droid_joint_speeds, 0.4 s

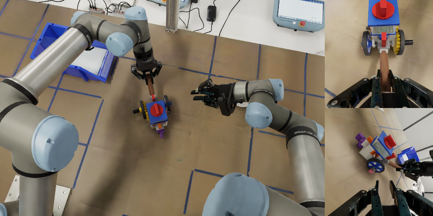R joints 74 -64 101 -104 -38 178, 601 -187 145, -2 82 -57, 44 52 73, 29. L joints -102 -138 -58 -94 75 146, 642 22 99, -38 -20 -90, -42 91 -3, 23. Camera 256 -122 972, 30 7 -95, 22 -98 0

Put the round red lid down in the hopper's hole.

[0.00, 0.00, 0.00, 0.00, 0.00, 0.00, 0.66, 0.00, 0.00, 0.00, 0.00, 0.00, 0.00, 1.00]
